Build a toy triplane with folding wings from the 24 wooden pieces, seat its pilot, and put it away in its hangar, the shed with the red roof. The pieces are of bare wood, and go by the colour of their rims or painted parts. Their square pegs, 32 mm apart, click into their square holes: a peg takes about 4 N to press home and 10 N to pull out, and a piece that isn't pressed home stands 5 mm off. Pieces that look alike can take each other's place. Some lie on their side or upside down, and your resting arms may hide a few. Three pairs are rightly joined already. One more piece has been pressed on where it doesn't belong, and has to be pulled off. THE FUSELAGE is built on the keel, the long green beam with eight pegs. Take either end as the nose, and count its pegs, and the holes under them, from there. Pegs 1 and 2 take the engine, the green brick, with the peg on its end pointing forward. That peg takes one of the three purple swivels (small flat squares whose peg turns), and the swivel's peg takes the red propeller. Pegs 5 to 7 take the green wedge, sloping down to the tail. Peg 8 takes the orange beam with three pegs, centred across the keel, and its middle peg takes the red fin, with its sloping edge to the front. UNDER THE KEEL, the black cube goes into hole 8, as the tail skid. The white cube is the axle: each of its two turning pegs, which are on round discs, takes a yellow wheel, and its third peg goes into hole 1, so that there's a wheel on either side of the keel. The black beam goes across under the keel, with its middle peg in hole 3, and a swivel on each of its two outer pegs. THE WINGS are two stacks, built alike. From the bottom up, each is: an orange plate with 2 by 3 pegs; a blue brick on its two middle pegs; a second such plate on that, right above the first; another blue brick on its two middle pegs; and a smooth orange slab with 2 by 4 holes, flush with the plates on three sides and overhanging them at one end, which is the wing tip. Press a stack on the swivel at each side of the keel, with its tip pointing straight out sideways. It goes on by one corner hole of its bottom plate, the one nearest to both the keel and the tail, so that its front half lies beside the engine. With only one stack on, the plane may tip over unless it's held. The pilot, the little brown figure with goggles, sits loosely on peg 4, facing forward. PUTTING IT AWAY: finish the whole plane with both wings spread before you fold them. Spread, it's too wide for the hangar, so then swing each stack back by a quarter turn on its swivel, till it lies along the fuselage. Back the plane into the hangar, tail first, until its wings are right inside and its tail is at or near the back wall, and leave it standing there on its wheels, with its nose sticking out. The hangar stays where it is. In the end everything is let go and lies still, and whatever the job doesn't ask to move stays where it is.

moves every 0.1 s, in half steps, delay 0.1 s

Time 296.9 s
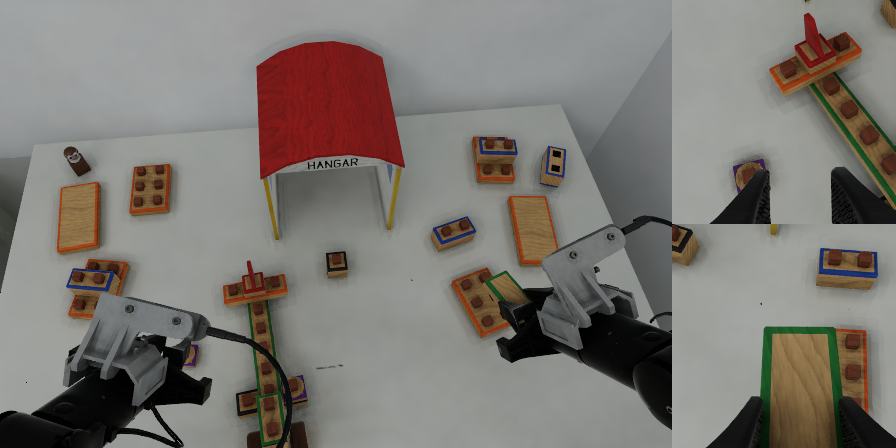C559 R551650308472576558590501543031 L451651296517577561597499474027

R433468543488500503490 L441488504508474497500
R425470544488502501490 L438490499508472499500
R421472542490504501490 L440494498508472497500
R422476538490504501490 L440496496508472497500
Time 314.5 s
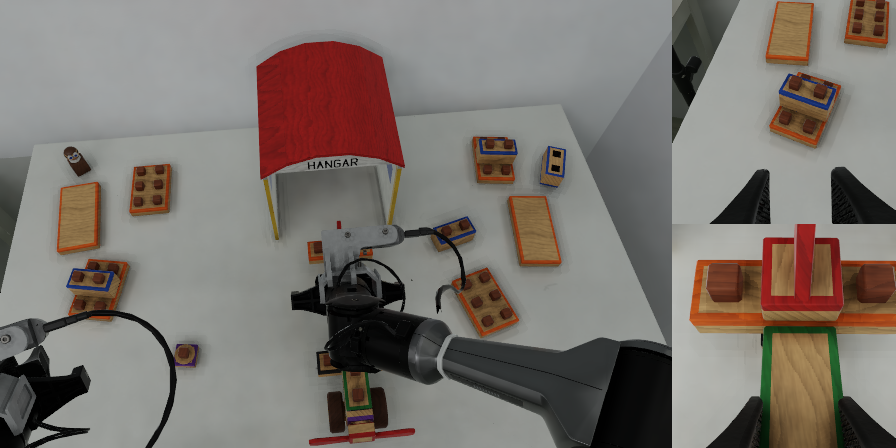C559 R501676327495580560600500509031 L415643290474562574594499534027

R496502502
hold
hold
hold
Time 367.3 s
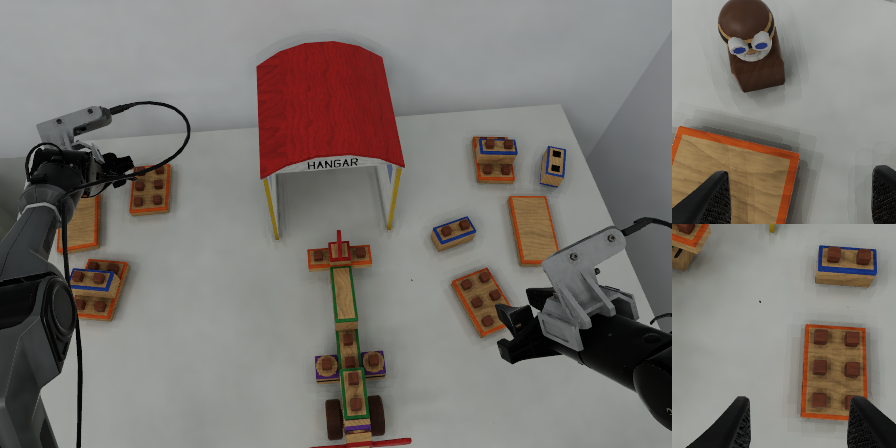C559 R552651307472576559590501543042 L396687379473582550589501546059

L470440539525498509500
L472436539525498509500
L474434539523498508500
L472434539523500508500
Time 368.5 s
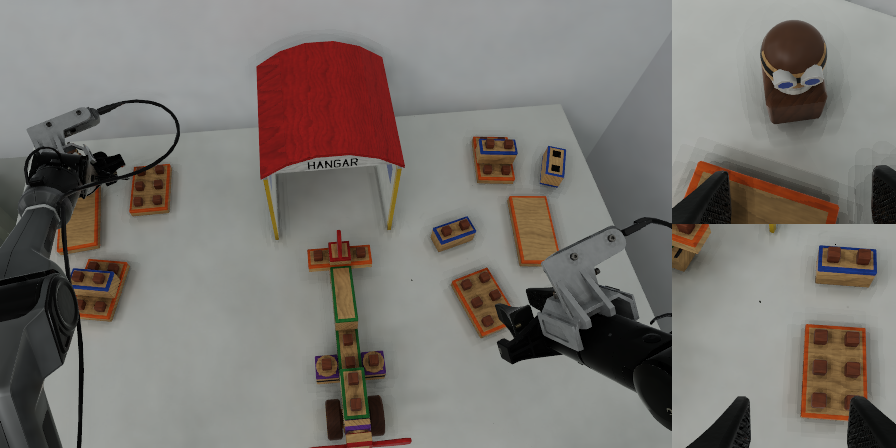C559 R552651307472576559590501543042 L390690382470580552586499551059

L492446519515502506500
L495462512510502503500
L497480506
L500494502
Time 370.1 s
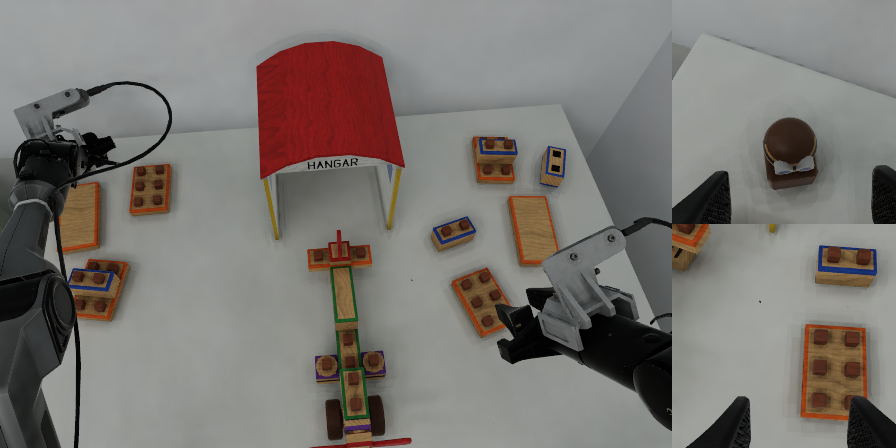C559 R552651307472576559590501543042 L388683387468574559587498549059

L493528505
L493526505
L493526505
L491526507
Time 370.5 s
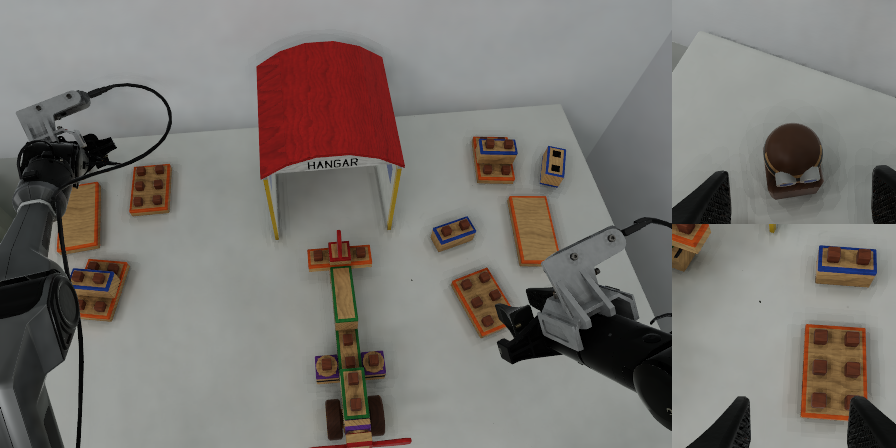C559 R552651307472576559590501543042 L387685389468574559587498550059

L493528507
L493528507
L493528505
L493524505
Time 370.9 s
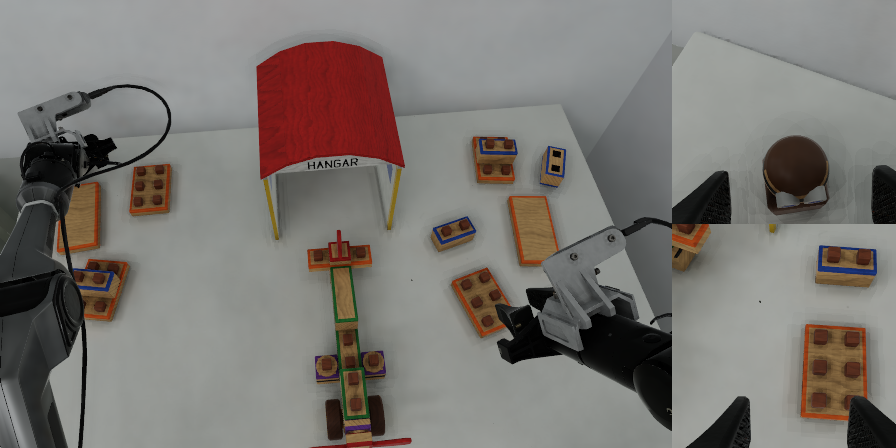C559 R552651307472576559590501543042 L386688391468574559587498550059

L493522505
L493522505
L495522506
L498518502
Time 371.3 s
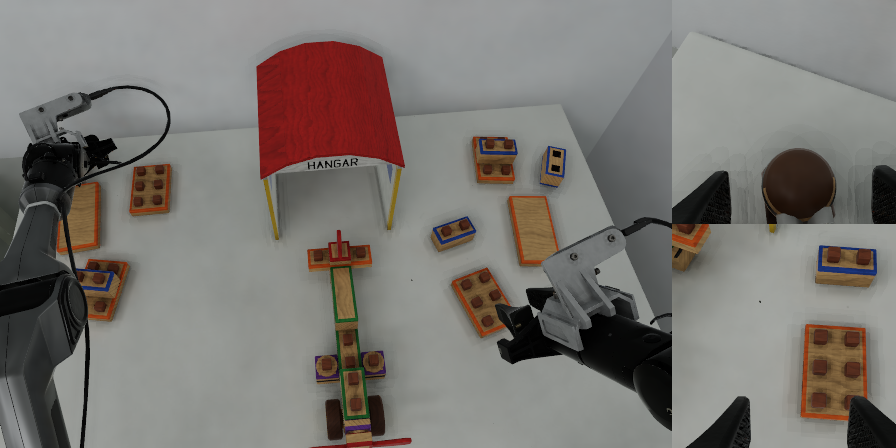C559 R552651307472576559590501543042 L385690392468574559587498550059

L498514500
L498510498
L498510498
L498510498
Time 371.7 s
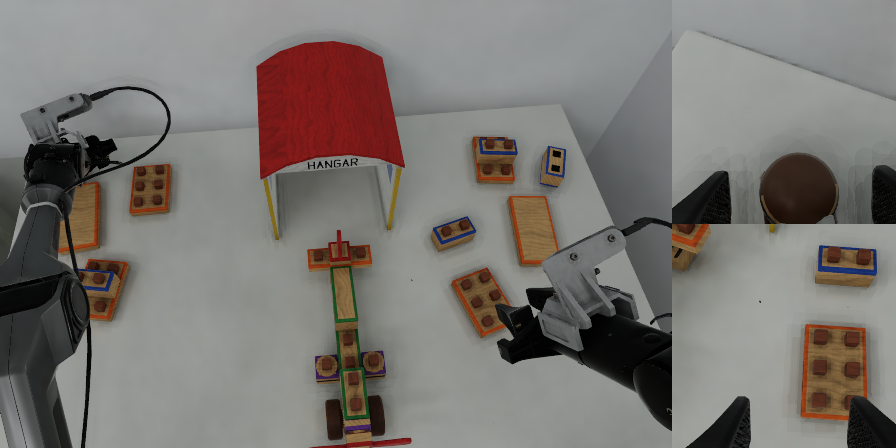C559 R552651307472576559590501543042 L384691393468575558587498550059

L500510498
L500508498
L500506498
hold
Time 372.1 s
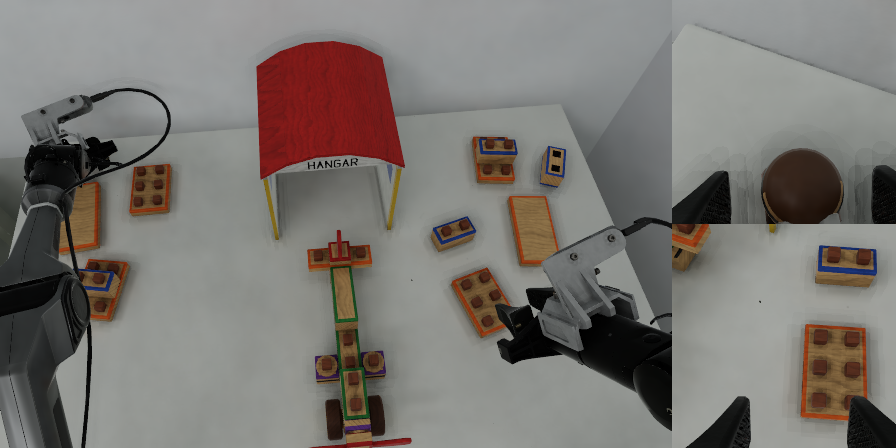C559 R552651307472576559590501543042 L384692392468575558587499550059

hold
hold
L500500500500500500460
L500502498500500500460
L500502498500500500460
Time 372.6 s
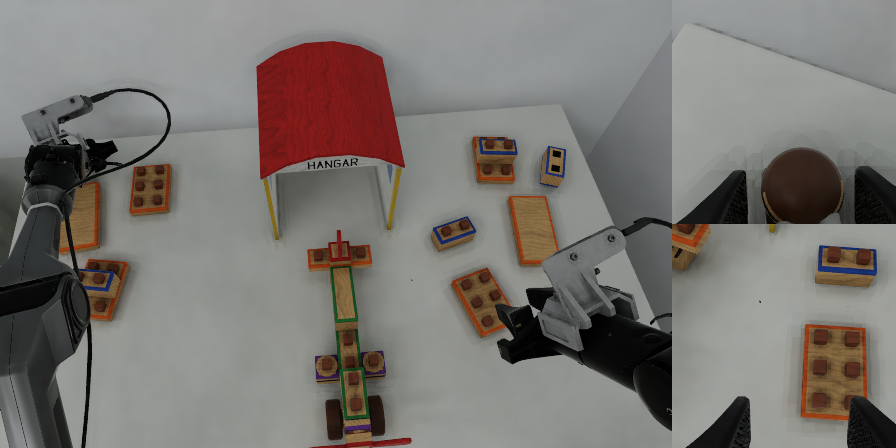C559 R552651307472576559590501543042 L384692392468575558587499550036

L500500500500500500473
L500500500500500500474
L500500500500500500474
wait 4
R527496511504514502500 L507474493498500500490
R556492522508526503500 L512448483496500498490
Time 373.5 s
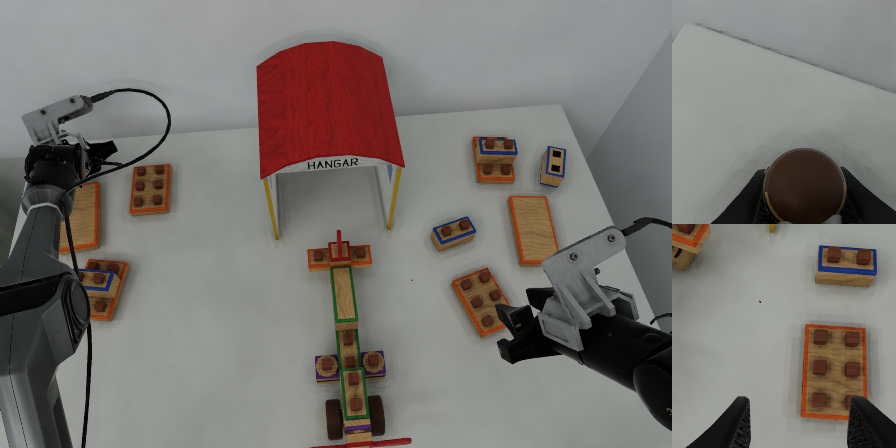C559 R552651307472576559591501542042 L384692392468575558587499550027

R550494519508524503500 L512452485
R552494518508524503500 L523446472494502497490
R559496516508526503500 L537448456490502497490
R555496516508526503500 L539458454488502497490
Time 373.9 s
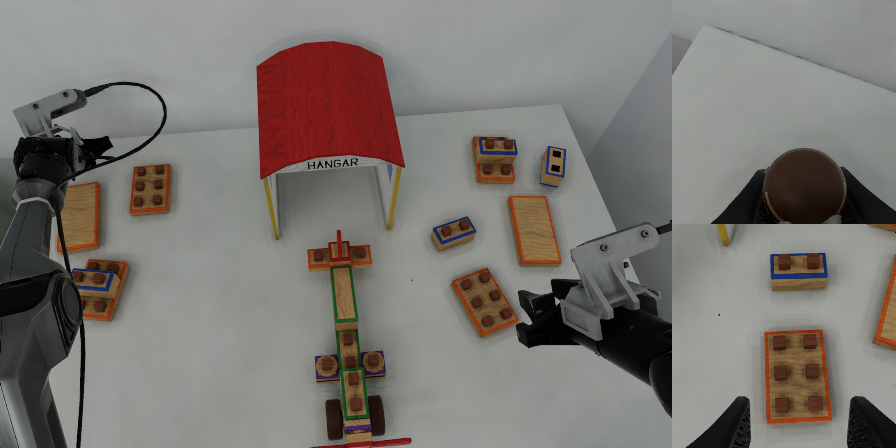C559 R560649311480574564596501529042 L386686388469578555586499551027

R551496511510524503500 L546464448488504497490
R551494509510524503500 L550468441488504497490
R557494510510526503500 L553474431486504497490
R541496508508518501500 L541480450490502497490
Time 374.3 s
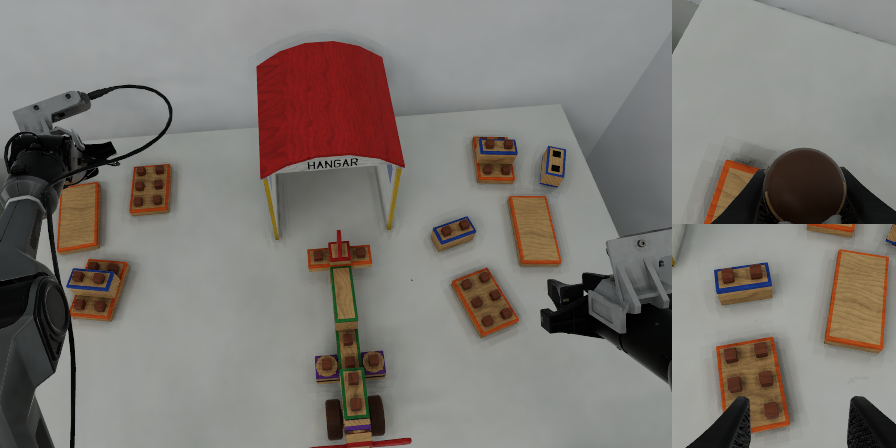C559 R569648313489571569599501516042 L392680379471582550587501549027

R522498504506510501500 L543478452492502497490
R508500501 L550478447492502497490
L561478438490502497490
R504502500 L547484457492502499490
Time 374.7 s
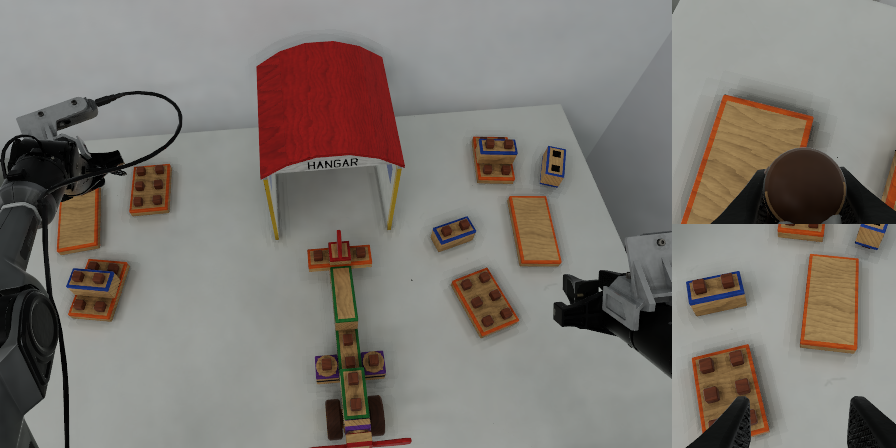C559 R573648313492570571599501510042 L399675370473584547588501548027

L552484461494504499490
L559484460494504499490
L571482453494504497490
L554490467494504499490
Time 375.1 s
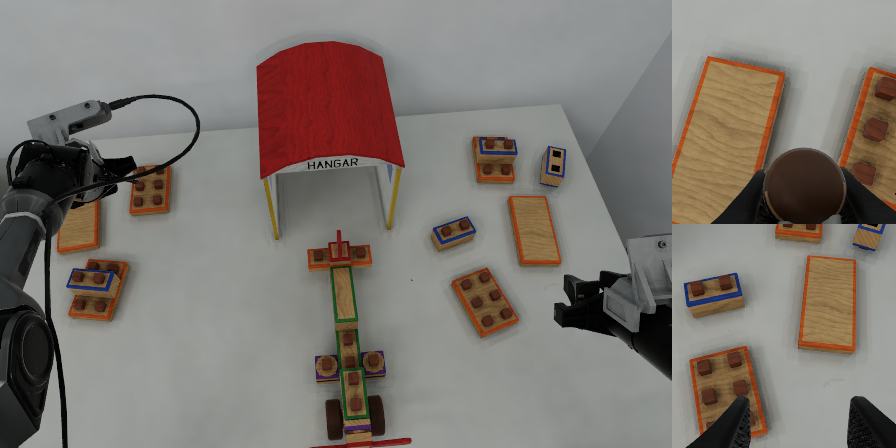C559 R573648313493569572600501510042 L407669364475584548589501545026

L555492470494504499490
L562494466494504499490
L574492462494504499490
L555498472494504499490
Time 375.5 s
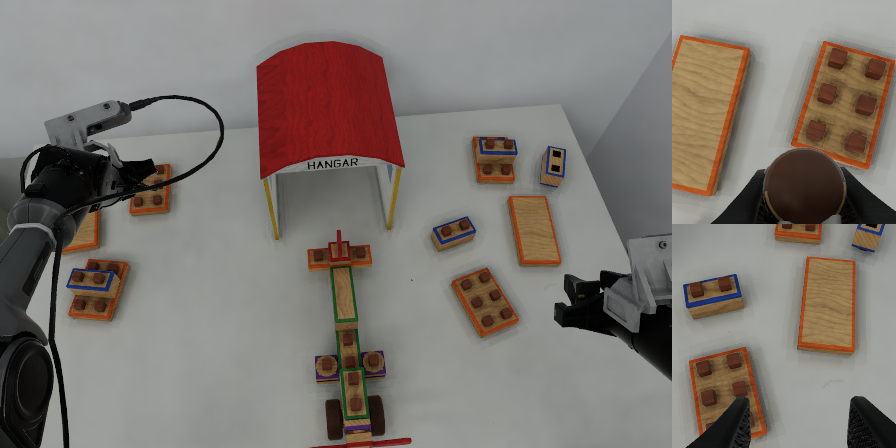C559 R573648313493569572600501509042 L417664359477584549590499543026

L557500474494504499490
L563502470494504499490
L578502464494506499490
L557508474494504501490
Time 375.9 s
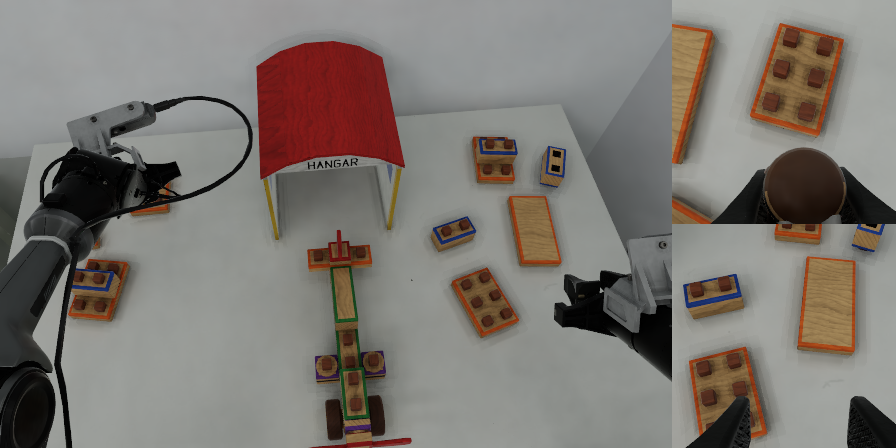C559 R573648313493569572600501509042 L428660355480584551592497540026

L555510474494504501490
L561510470494504503490
L576508464494506501490
L555512474494506503490
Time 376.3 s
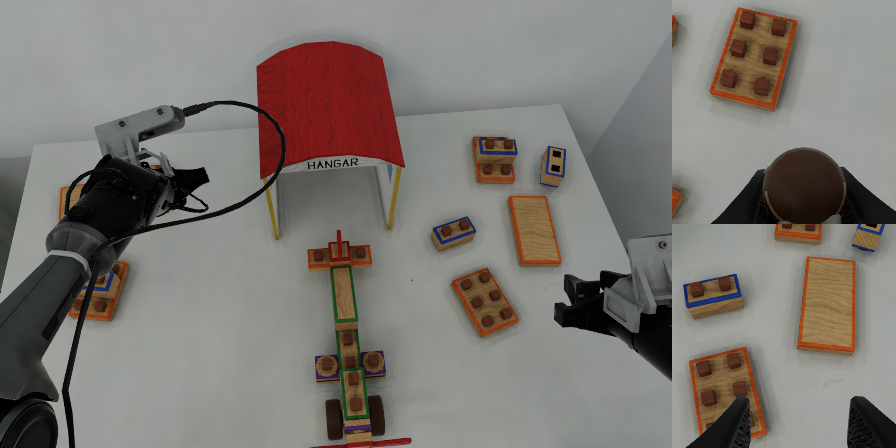C559 R573648313493569572600501509042 L438657352483583553593495537026

L553516471494504503490
L560520468494504503490
L574520462494506503490
L553520471491506505490
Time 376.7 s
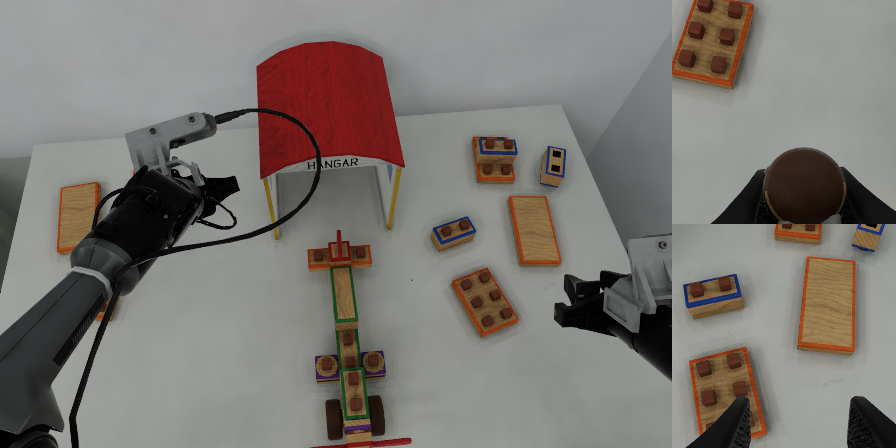C559 R573648313493569572600501509042 L449655348486582556594493533026

L551522469491504505490
L554524463493504507490
L569526457493506505490
L548526467493504507490
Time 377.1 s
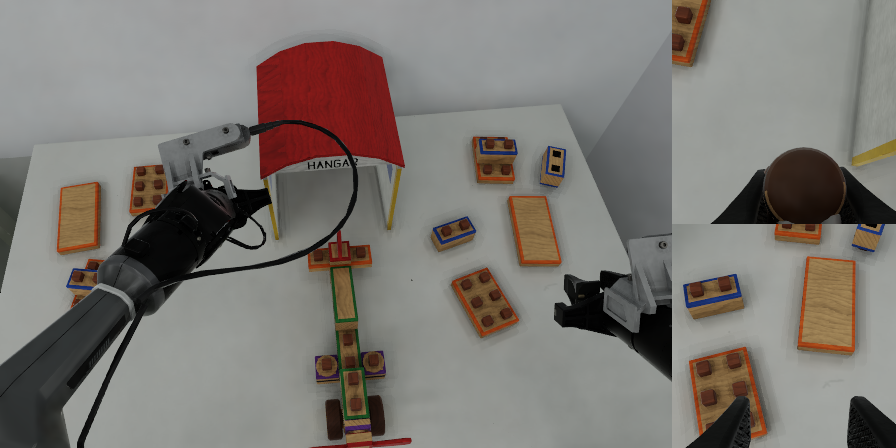C559 R573648313493569572600501509042 L460654343490582557595491529026

L546528465493504507490
L549530459493504509490
L562532450493506509490
L542530462493504511490
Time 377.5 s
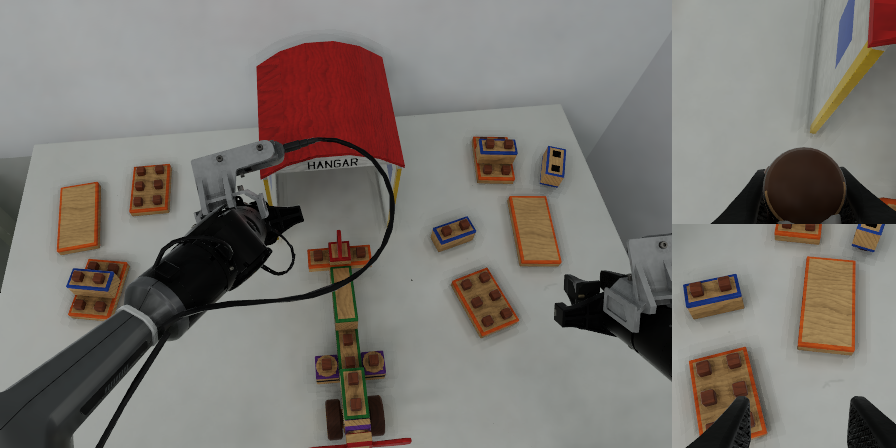C559 R573648313493569572600501509042 L471655337494581558596490525026

L538532460493504511490
L541536454495504514490
L552540445495504514490
L534536459495502514490
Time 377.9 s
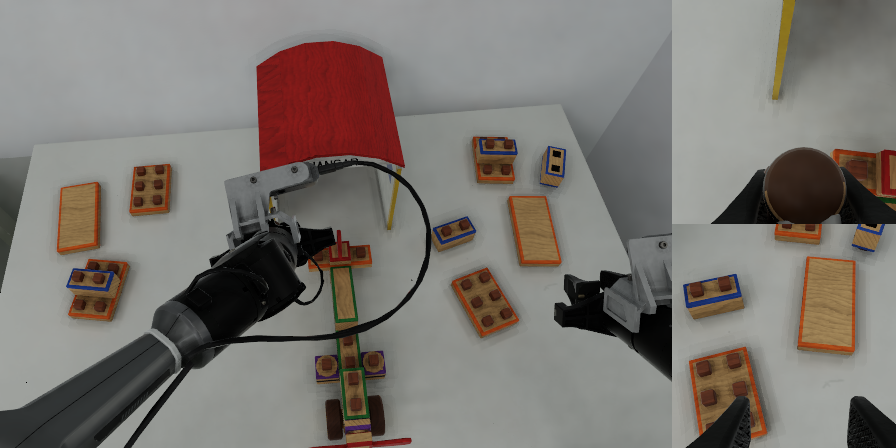C559 R573648313493569572600501509042 L480656331497581559597489521026

L529536457497502514490
L529542451496504516490
L539546440496504518490
L525540456498502518490
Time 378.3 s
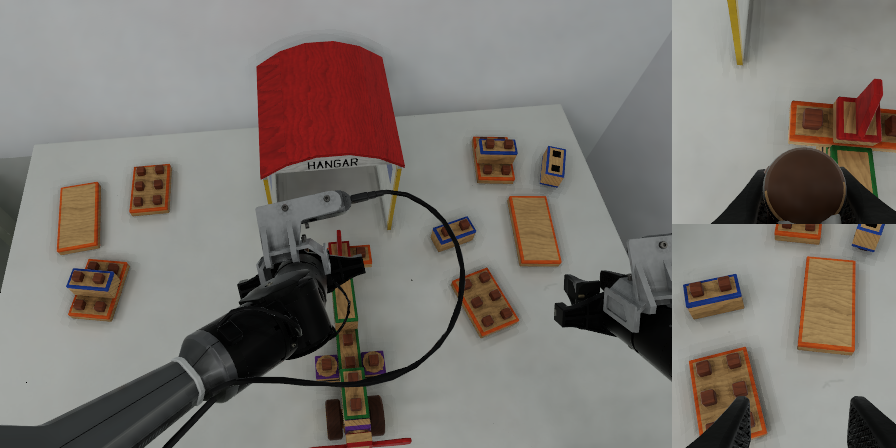C559 R573648313493569572600501509042 L489658323500581559598487517026

L521542454498502518490
L520550448500502520490
L522554442500502522490
L511548455502500522490
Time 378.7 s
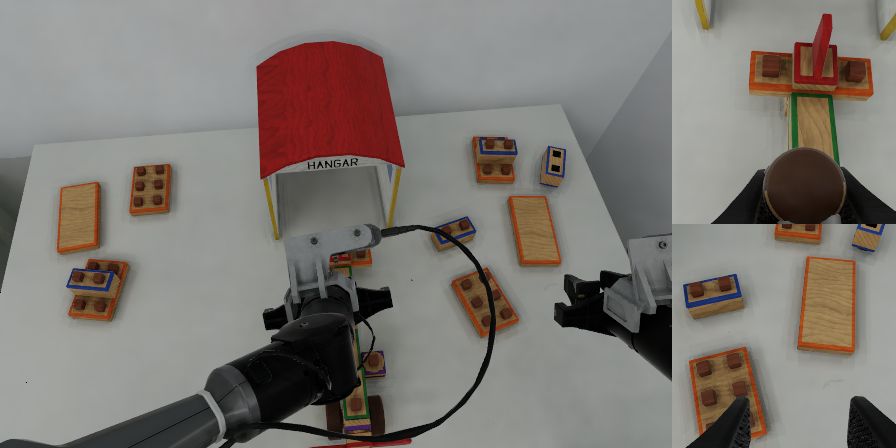C559 R573648313493569572600501509042 L497660314504580560598486513026

L504550464501500524490
L495554469501498526490
L493554473503498526490
L488550477503498526490
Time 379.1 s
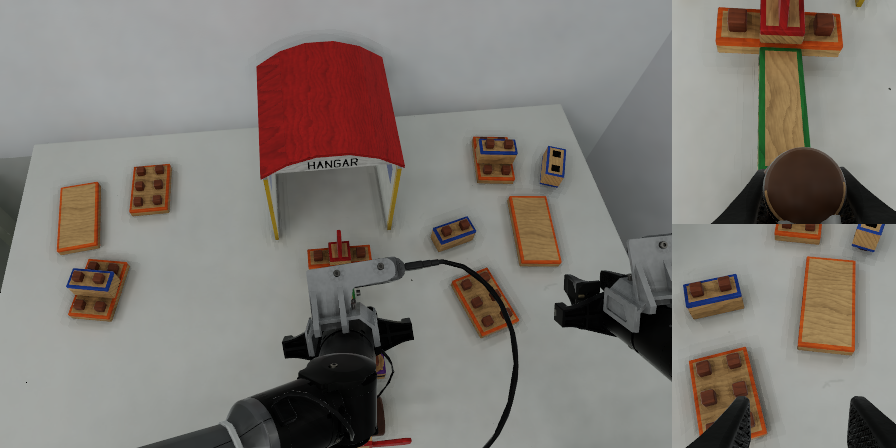C559 R573648313493569572600501509042 L502663307505579560599486510026

L486546482503498526490
L483542488503498526490
L481540490503496526490
L479540492503496526490
